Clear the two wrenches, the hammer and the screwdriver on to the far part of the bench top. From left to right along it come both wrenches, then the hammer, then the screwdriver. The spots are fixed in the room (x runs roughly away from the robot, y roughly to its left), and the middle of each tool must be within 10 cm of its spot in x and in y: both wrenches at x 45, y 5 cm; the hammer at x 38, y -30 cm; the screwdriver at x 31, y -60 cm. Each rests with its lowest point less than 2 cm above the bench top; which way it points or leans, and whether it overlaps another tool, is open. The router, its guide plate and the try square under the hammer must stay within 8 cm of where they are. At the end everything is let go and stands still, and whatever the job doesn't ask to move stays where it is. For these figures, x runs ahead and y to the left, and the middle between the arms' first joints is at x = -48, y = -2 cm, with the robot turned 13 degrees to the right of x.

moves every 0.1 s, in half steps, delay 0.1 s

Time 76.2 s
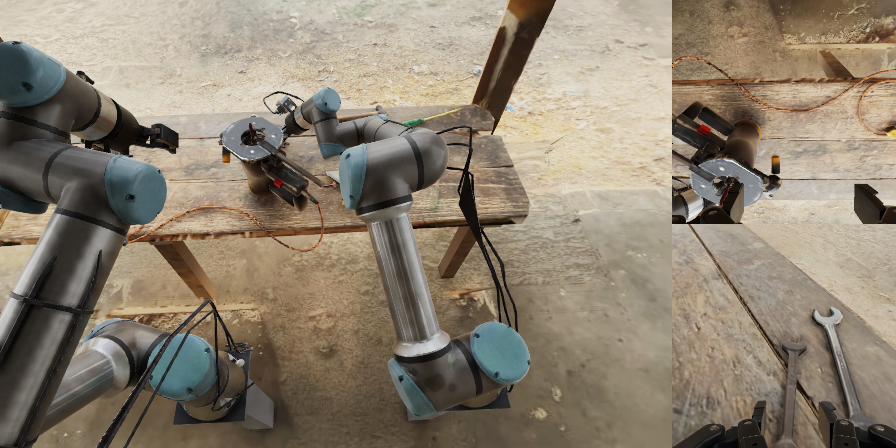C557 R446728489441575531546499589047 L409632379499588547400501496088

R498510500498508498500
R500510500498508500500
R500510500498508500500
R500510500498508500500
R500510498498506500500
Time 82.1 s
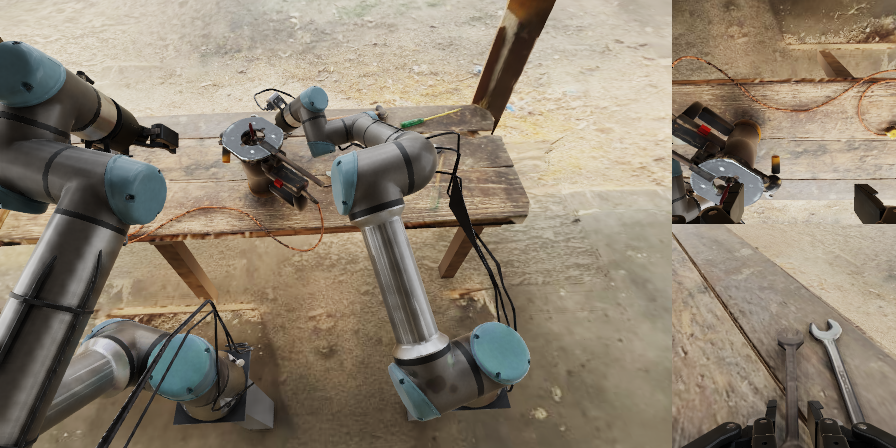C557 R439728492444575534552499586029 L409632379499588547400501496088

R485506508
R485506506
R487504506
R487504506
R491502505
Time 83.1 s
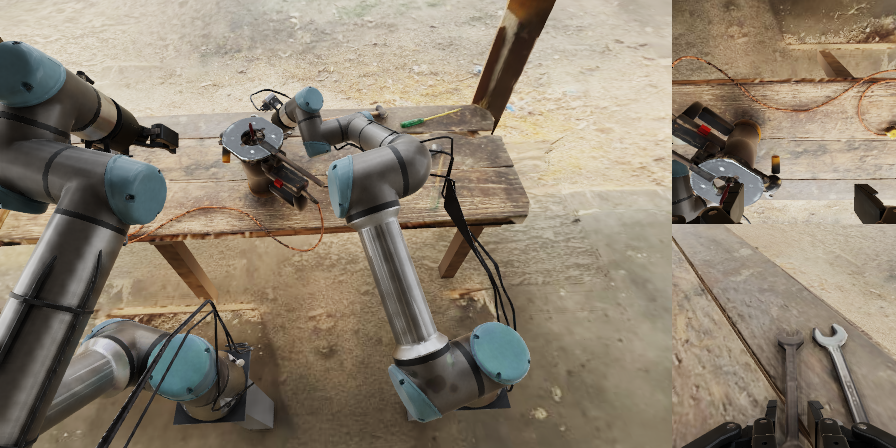C557 R436729494444575534552499586029 L409632379499588547400501496088

R498506502
R498506502
R498506502
R498506502
R498506502
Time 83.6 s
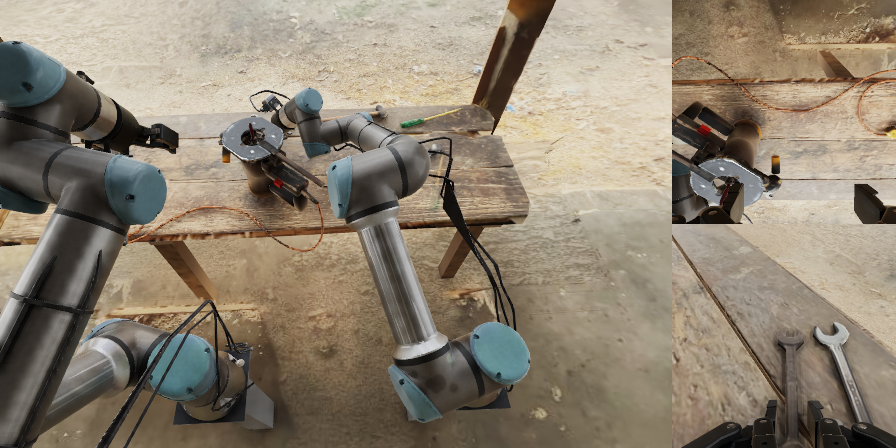C557 R435731494444575534552500586029 L409632379499588547400501496088

R498506502
R498506502
R498504502
R498504500
hold
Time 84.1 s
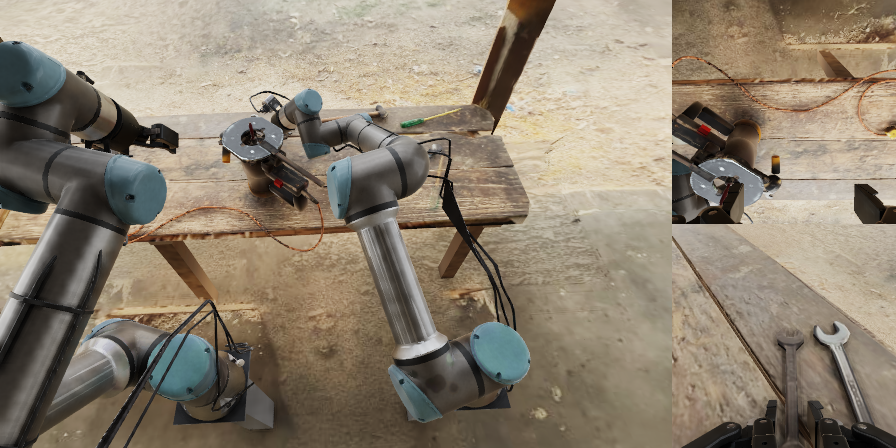C557 R435731494444575534552499586029 L409632379499588547400501496088

hold
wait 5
R500502498500500500524
R500502498500500500524
R514462488500500500524
R530424479500500500524
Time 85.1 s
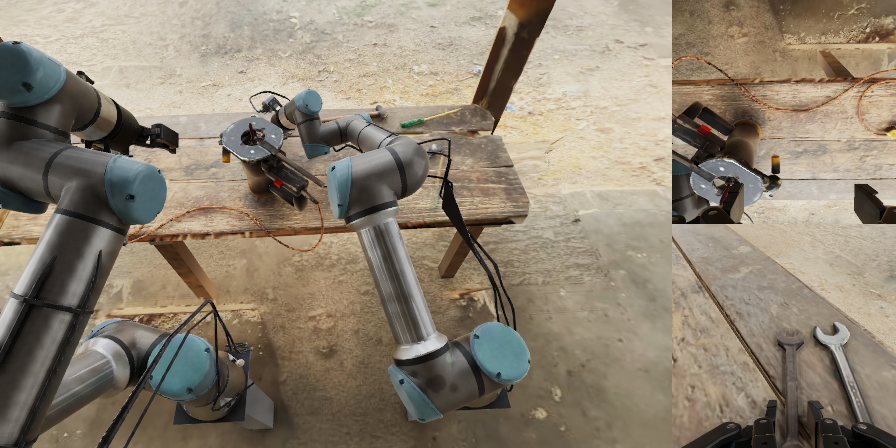C557 R435731494444575535552499586030 L409632379499588547400501496088

R552386466500500500521
R568356459500500500506
R557382463
R543416473
R525450482
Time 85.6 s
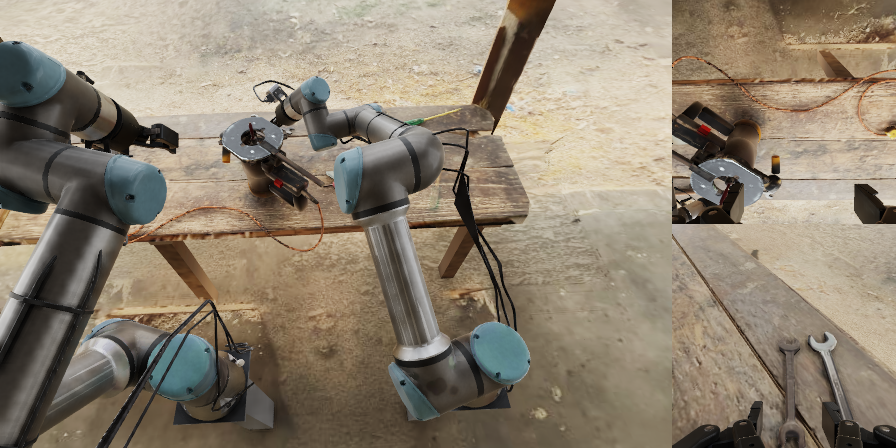C557 R442717490444575534552500586053 L409632379499588547400501496088

R514472490
R507484495
R504490499
R502492498
R502494498
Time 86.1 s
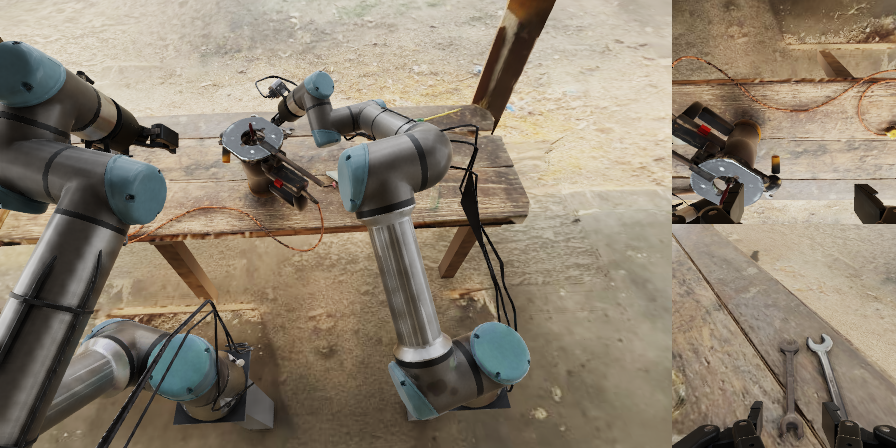C557 R444713488444575534552500586053 L409632379499588547400501496088

R500496500
R500496500
hold
hold
hold
R500496500
R500496500
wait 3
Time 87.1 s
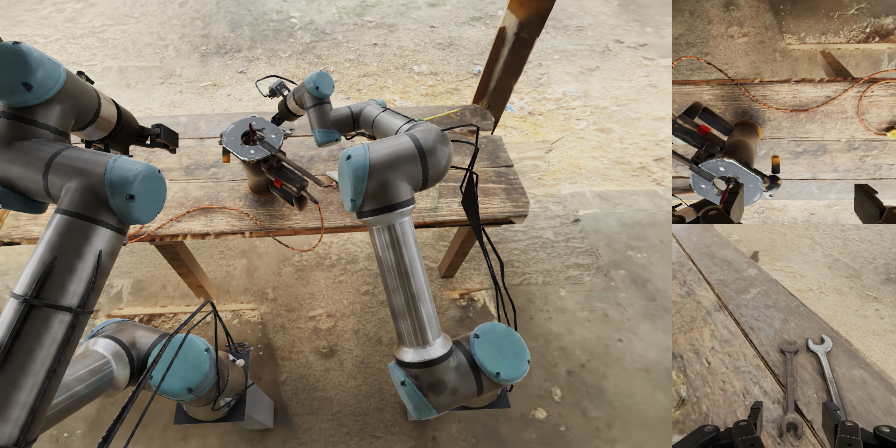C557 R444712488444575534552500586053 L409632379499588547400501496088

hold
hold
hold
hold
hold
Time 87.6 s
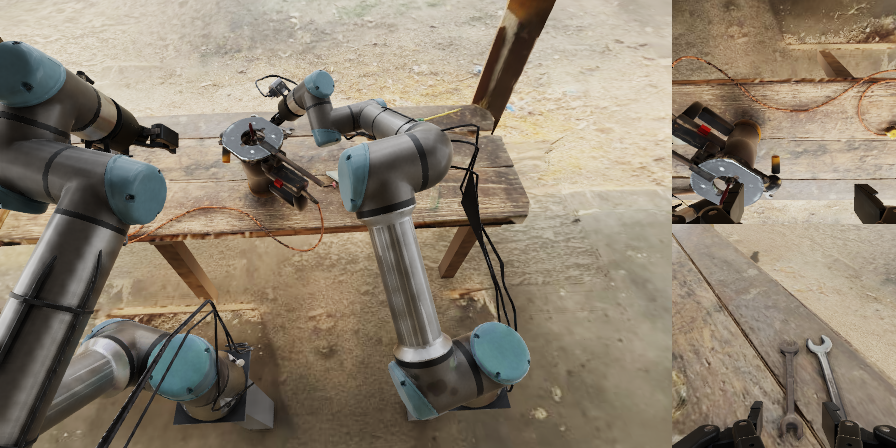C557 R444712488444575534552500586053 L409632379499588547400501496088

hold
hold
hold
hold
hold
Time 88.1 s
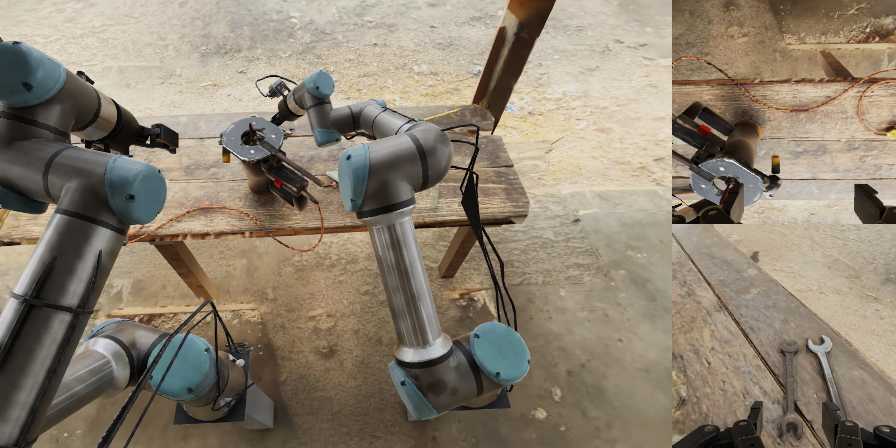C557 R444712488444575534552500586053 L409632379499588547400501496088

done
